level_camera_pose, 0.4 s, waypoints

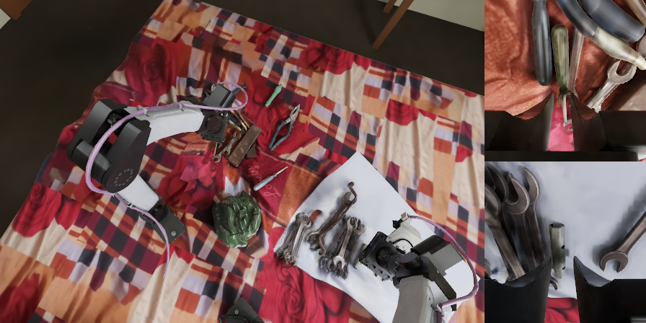R 369 722 -74, 13 97 20, 82 2 -58, 28. L -90 744 320, 6 95 31, 98 1 -21, 22. Camera 756, 0 95 30, 100 0 0
R592681231513597520582502442028 L478686330506595531598501479022

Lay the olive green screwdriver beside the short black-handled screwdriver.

R588654227525591532578501437028 L478688331507594532598500479000
